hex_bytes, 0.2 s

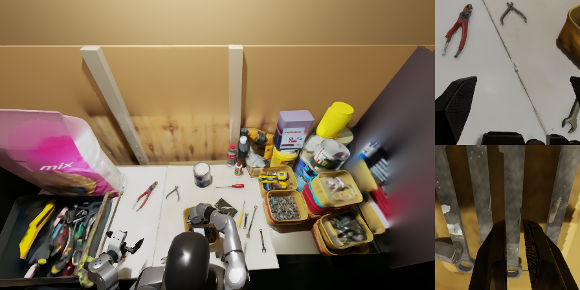R -78 1028 313, 1 100 -1, -97 1 -24, 13. L -345 864 221, 30 59 75, 94 -4 -34, 82. Camera 1051, 2 75 66, 100 -2 0

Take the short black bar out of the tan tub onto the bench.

80680C6047F67F8805FF0800800800800800800000
